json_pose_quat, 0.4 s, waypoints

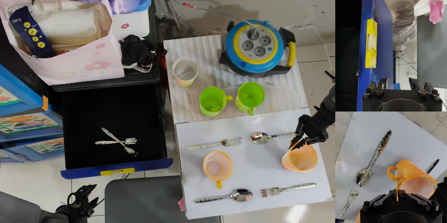R 298 -413 358, -40 37 -84, -80 -59 12, 6. L 210 219 166, 40 -25 -88, -91 -4 -41, 48. Camera 160 -29 1373, 26 -2 -97, -6 -100 0
{"right": {"position": [0.298, -0.413, 0.358], "rotation": [0.072, -0.850, 0.445, 0.274], "gripper": 0.006}, "left": {"position": [0.210, 0.219, 0.166], "rotation": [0.058, -0.680, 0.691, -0.237], "gripper": 0.048}}

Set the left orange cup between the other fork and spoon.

{"right": {"position": [0.299, -0.414, 0.355], "rotation": [0.072, -0.850, 0.445, 0.273], "gripper": 0.000}, "left": {"position": [0.211, 0.219, 0.166], "rotation": [0.059, -0.680, 0.692, -0.237], "gripper": 0.049}}
